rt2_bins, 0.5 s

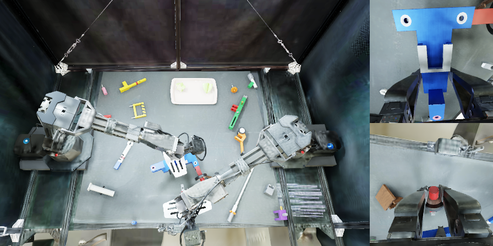R -253 -24 102, -5 1 -100, -14 99 2, 16. L -88 28 84, 0 0 -100, -94 -35 0, 44. Camera -319 -5 974, 41 -2 -91, -2 -100 2

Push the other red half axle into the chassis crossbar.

0 126 112 145 128 130 117 255 128 128 128 128 128 128 255
